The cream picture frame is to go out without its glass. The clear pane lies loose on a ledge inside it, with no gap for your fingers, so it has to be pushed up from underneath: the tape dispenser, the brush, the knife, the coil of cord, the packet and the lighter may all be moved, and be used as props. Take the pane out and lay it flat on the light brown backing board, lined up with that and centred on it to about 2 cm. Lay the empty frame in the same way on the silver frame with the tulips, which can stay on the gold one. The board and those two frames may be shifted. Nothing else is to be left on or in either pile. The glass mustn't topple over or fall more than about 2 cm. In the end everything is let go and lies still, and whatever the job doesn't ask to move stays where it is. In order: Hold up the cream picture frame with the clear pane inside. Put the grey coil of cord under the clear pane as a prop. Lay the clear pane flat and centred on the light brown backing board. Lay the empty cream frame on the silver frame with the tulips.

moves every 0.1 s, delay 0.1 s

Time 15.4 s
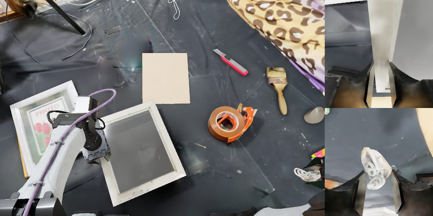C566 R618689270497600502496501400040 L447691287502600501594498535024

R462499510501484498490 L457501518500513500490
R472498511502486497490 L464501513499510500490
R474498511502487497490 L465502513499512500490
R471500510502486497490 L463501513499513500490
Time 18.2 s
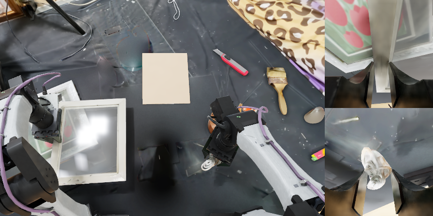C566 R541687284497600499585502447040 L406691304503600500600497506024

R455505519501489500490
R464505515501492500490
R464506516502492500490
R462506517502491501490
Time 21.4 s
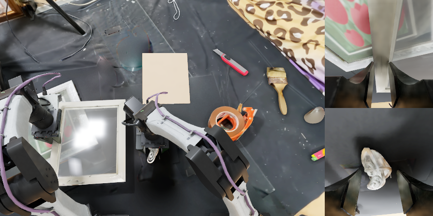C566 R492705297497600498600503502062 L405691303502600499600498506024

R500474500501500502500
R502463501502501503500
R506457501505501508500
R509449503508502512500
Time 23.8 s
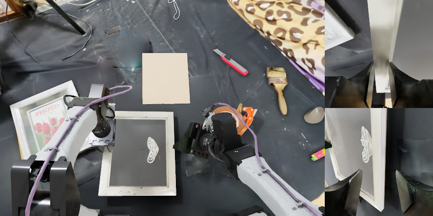C566 R516688296434563540569572501056 L451696295501600495600499500024

R510460513522501527495 L511526503504497499490
R511459512523502528500 L508529504504498499490
R506460511521500525500 L505529503503498499490
R503463509519499522500 L504528503502498499490
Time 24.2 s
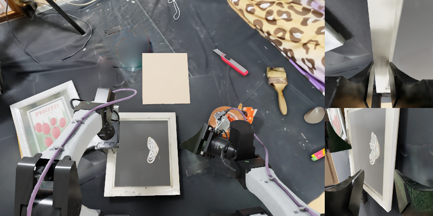C566 R521686297425541551551586506051 L453702295501600498600499502024

R499472505513498517500 L504524503
R498485500506498513500 L503523503
R496496496501498509500 L502520502
R496501494498498506500 L502518501
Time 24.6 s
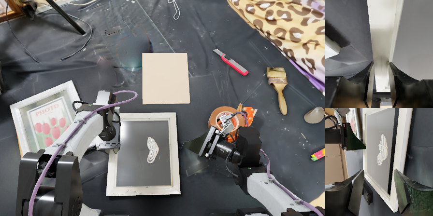C566 R521687296421534551543590507051 L453704296502600498600498502024

R496505494496498505500 L501516501
R496507493495498504500 L501516501
R496508494495498504500 L501512501501499500514
R496507494495498504500 L501510501501499500508
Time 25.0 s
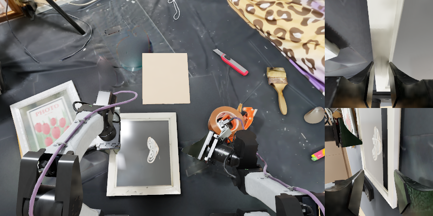C566 R521694292420539547542591497051 L453705296503600499600498502025

R497498499499499504500 L501507501501499501506
R497494501501499504500 L500501500
R496491502503499504500 L500497500
R496492502503499504500 L500494501
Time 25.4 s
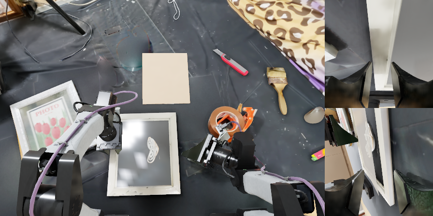C566 R521697291420541545542590492051 L454705296503600499600497503032

R496491502503499504500 L499491501
R497490503503499503500 L499489501
R497488505504499503500 L499487502
R497488505504499503500 L499486502
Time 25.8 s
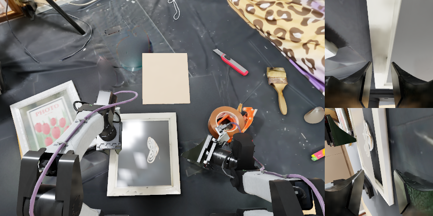C566 R521698290420541544542590491051 L454704295503600497600497503032

R497488505504499503500 L499486503
R497488505504499503500 L499487503
R497488505504499503500 L499490502
R497489505504499503500 L499492502
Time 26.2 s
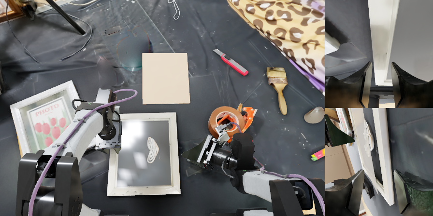C566 R521697290420541544541591491051 L454701296503600497600497503032

R498491505504499502500 L499493502
R499492504504499501500 L499494503503500501500
R500494504 L499494503503500501500
R500496504 L499495503503500501500
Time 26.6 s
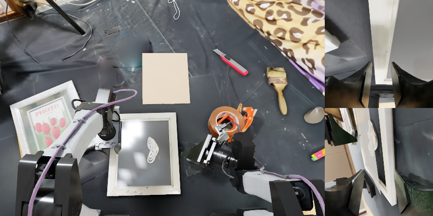C566 R520695290419538544539592494051 L454700296503600498600497503032

R500499503 L499497502
L499499502
hold
hold
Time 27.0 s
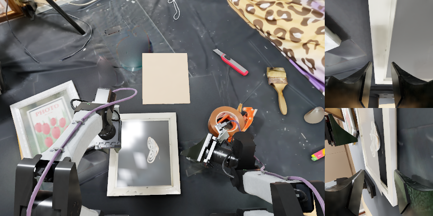C566 R520695291418537544539592495051 L454700296503600499600497503032

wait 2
L495501500
L491501500
L484500500
R499502500 L478500499
R496502500 L474503499
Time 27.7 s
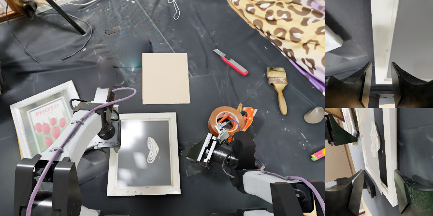C566 R520694291418537544539592496051 L451700296503600500600497505032

R493502500499499499500 L474505498500503500500
R490503501 L481511498500504500500
R488503503498500498500 L486516498500505500500
R487504504498500498500 L492522497500504500500
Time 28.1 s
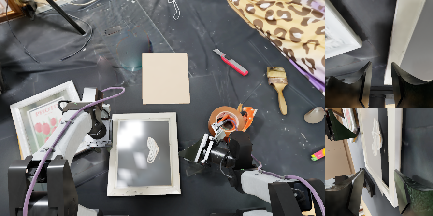C566 R516694290417537541540592498051 L446700297503600500600497504032

R486504506498500498500 L494527497499503500500
R486505506498500498500 L495526498
R486505506 L495524499
R487506505498501498500 L495520498
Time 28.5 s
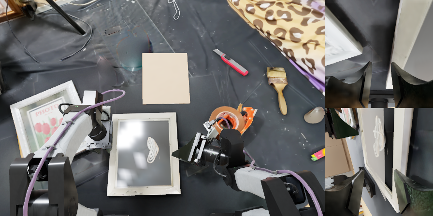C566 R511695290415538537541591499051 L446703297503600501600497503032

R488507505499501498500 L495517496
R488507505499501498500 L495516495
R488506505499501498500 L495516494
R487505505499500498500 L495515494
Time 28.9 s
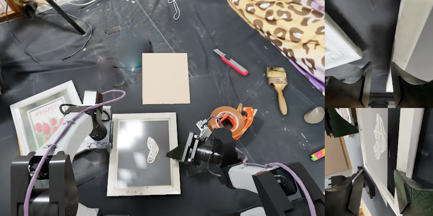C566 R506696290415540534542591500051 L446704297503600502600497503032

R487505506499500498500 L495515494
R487506505499500497500 L495513494
R487507504499501497500 L496513494
R489508503499501497500 L496513493497502501500
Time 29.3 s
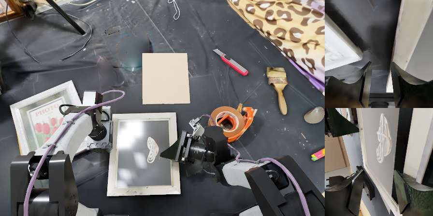C566 R501697291414541531543590503051 L446704297504600502600496503032

R490508503498501498500 L496513493497502501500
R493506504 L496513493497501501500
R495505505 L496513493497501501500
R497502504 L496513493497501501500
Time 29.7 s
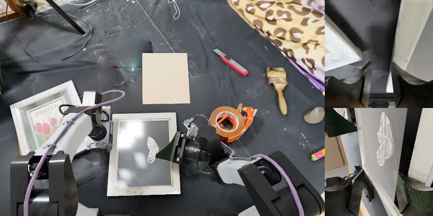C566 R498698290414542528545589503051 L446704297504600502600496502032

R498500504 L496513493497501501500
R499495505 L496513493497501501500
R499490505 L496513493497501501500
R499483504 L496513493497501501500
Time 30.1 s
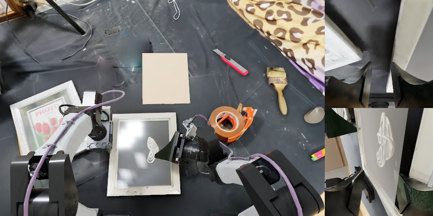C566 R497698290414543529545589502051 L446705297504600502600496502032

R498477504 L496513493497501501500
R497474504501502500494 L496513493497501501500
R496475504500502499494 L496513493497501501500
R496478503499502499489 L496513493497501501500
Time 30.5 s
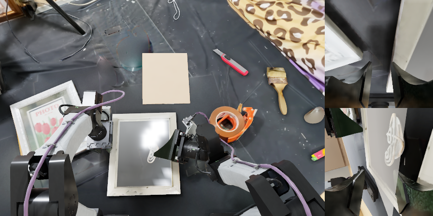C566 R497692291414542529545589503046 L446705297504600502600496502032

R495479503499502499492 L496513493497501501500
R495481503499502500486 L496513493497501501500
R495484502499502500490 L496513493497501501500
R496486502499503500485 L496513493497501501500
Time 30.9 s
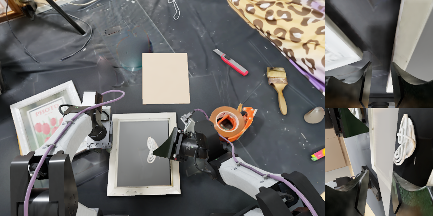C566 R495688291414543529546589502030 L446705297504600502600496502032

R496487502500502500490 L496513493497501501500
R497488502500502500481 L496513493497501501500
R498489502500502500486 L496513493497501501500
R498491502500502501485 L496513493497501501500
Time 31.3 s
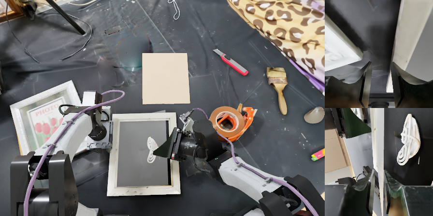C566 R494687291415544529546589502005 L446705297504600502600496502032

R499491503500502501495 L496513493497501501500
R499490503 L496513493497501501500
R499489503 L496513493497501501500
R500487503 L495511493497501501500
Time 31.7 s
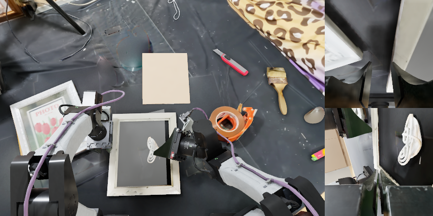C566 R494686291415543529546589503002 L446705297504600502600496502032

R502486502 L495510493497501501500
R504480502 L495504493497501501500
R505475502 L494498493497501501500
R510470503 L493490494497501502500
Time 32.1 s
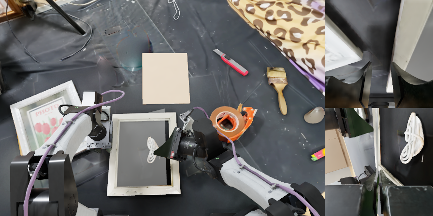C566 R494683291416546529548588500002 L445705297504600502600496502032

R513467502502500504499 L493481494498501502500
R521466505502500505499 L494476495
R525466506503498506499 L496471499
R527468512503496506499 L499472501
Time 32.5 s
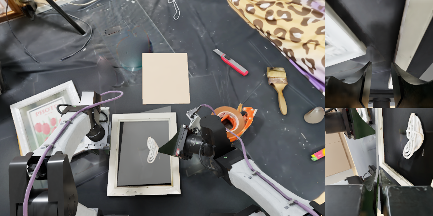C566 R502676294417545533546589496002 L444701296503600499600497502032

R527470518504495506499 L501475500
R523473525504494505499 L508479498500501500508
R519478529503493505499 L513481498500501500508
R513487524501492504499 L514483499501500500506
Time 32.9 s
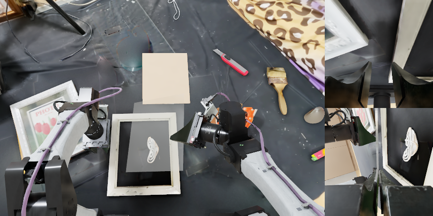C566 R509669303416542535544590498002 L445698296503600498600497501039

R513491524500493504499 L519483500501499500516
R514490525500493504499 L520484501502498500516
R513489524500494505499 L519484502502498500509
R514488527501494505499 L516485501502497500500
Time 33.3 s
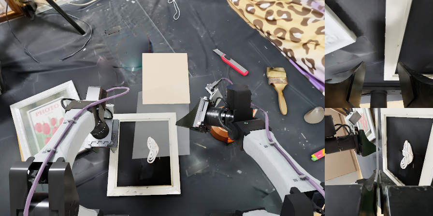C566 R514668315416542534544590499002 L450697296503600498600497499054

R513488525500494505499 L513486501502497500500
R511490521500494505499 L511487501502497500500
R510491518499495505499 L508487501
R509492512499495505499 L505487502
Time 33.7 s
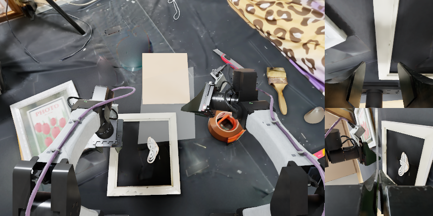C566 R518666325415541534543590500002 L453697296502600498600498500054

R507493510498495505499 L504487502
R507493508498495505499 L504487502
R505494504498495506499 L504487501
R504495502498495506499 L503489501
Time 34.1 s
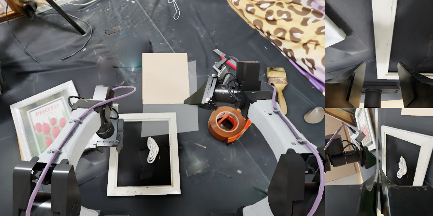C566 R520665330415541534543590500002 L453695296502600499600498501054

R503495501498496506499 L501493500
R503494502499496505499 L500498499
R504493503499496505499
R504494503499496506499
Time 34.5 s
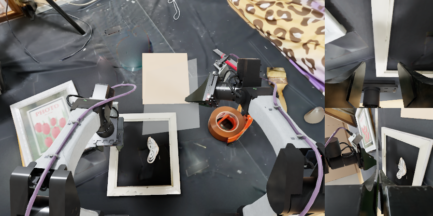C566 R521664332415541534543590501002 L454693296502600500600498502054

R504495501498496506499
R503496499498496506499
R501496497498496505499
R501495497499496505499
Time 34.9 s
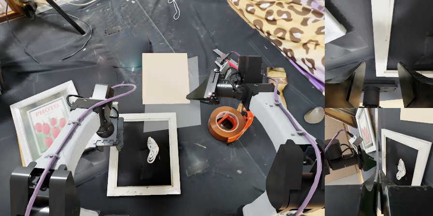C566 R522664333415541533543590500002 L454693296502600500600498502054

R500495496499496505499
R500495496499496506499
R500495496499496506499
R500496496499496506499
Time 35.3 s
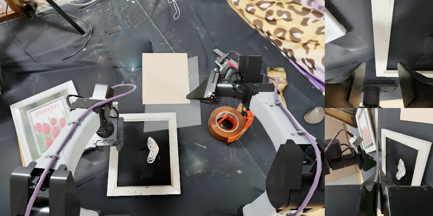C566 R522664333414540533542591501002 L454693296502600500600498502054

R500496497499497505499
R500496497499497504499
R500497498499498502499
R499498498
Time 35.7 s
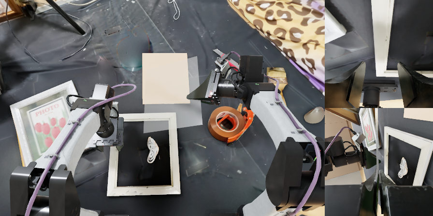C566 R522663333412537530539592501002 L454693296502600500600498502054

hold
hold
hold
hold
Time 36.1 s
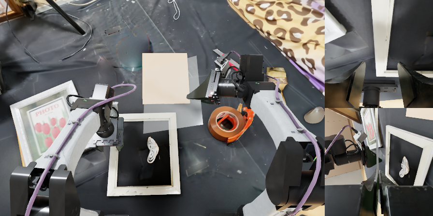C566 R522663332412536530538592501002 L454693296502600500600498502054

hold
L500505500
L500509500
L500517501
L500525500
L500531501
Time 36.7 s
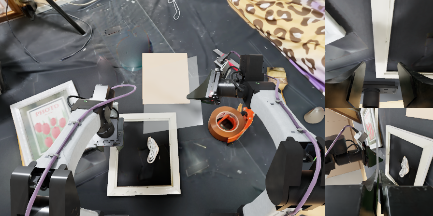C566 R522663332412536530538592501002 L454696296503600501600497502054

L500535502
L501532503
L501526503
L501519503
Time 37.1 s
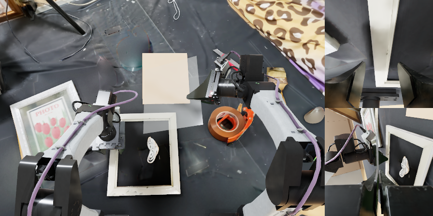C566 R522663332412536530538592501002 L454704296502600500600498502054

L500515502
L500512500
L500510499
L500509497498500500484
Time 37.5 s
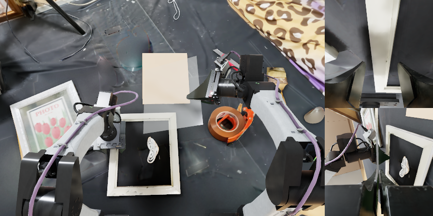C566 R522663332412536530538592501002 L454705297503600502600497502054

L500509496497500500484
L500507496498500500490
L500504498
hold
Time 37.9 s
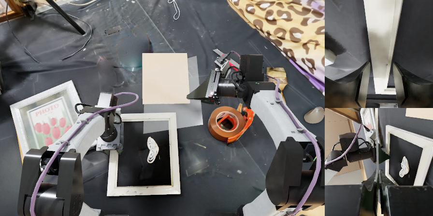C566 R522663332412537530539592501002 L454707296502600500600498502039

hold
L500500500500500500470
L500500500499500500470
L500500500499500500480
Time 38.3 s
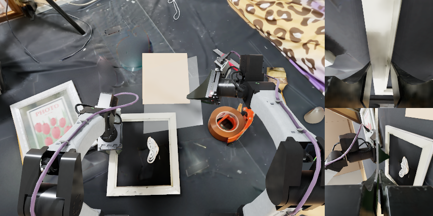C566 R522663332412537530539592501002 L454707296503600500600497502031

L500500500499500500479
L500500500499500500479
hold
hold
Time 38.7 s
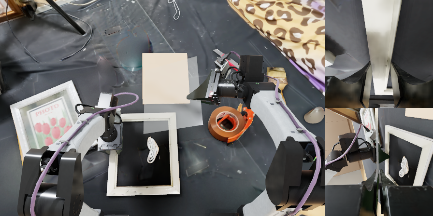C566 R522663332412537530539592500002 L454707296503600500600497502031

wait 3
L500498500
L500496500
L500489500
L500481500
L500469500
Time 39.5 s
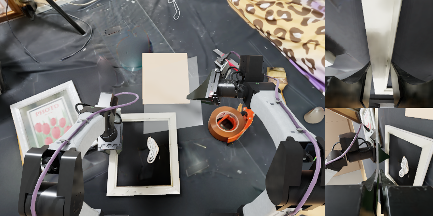C566 R522663332412537530539592500002 L453707296502600499600498502031

L500460500
L501457499
L501457497
L501464496
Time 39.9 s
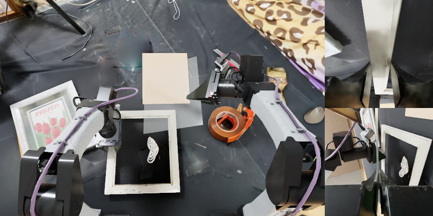C566 R522663332412537530539592500002 L453698297501600497600499502031

L501471495
L501478496
L501481497503500499490
L501482500504500499490
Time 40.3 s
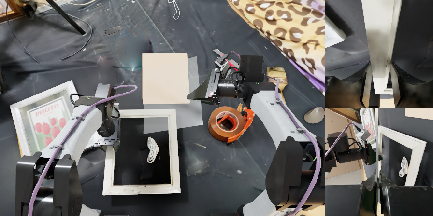C566 R522663332412537530539592500002 L453696296501600495600499502031

L501482501505500498490
L502482501505500498490
L502482502505500498490
L502484502505500498490
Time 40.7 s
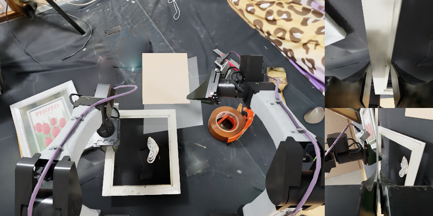C566 R522663332412537530539592500002 L453694296501600497600499502031

L502490501503500498490
L502497499
hold
L502501500
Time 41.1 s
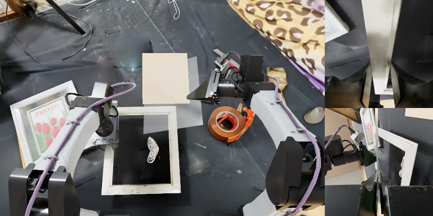C566 R522663332412537530539592500002 L453691296501600500600499502031

L502501500
L501501501
hold
hold
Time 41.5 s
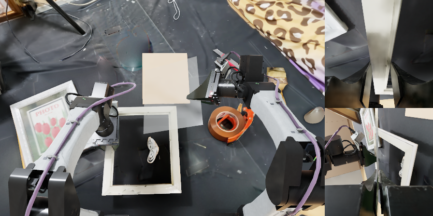C566 R522663332412537530539592500002 L454691296502600500600498502031

hold
hold
L493501502500500501490
L486501503500498501490
R500500502 L472501505500496501490
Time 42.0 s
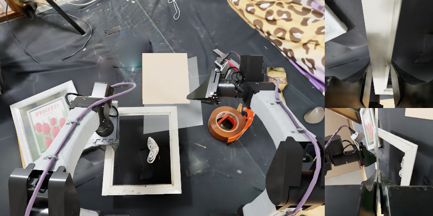C566 R522663332412537530539592500002 L452691297503600500600497503031

R500501504 L460501507500494501490
R500501504 L465502506500496501490
R500503510500500501499 L465503506499497501490
R500504516 L463505506498497500490
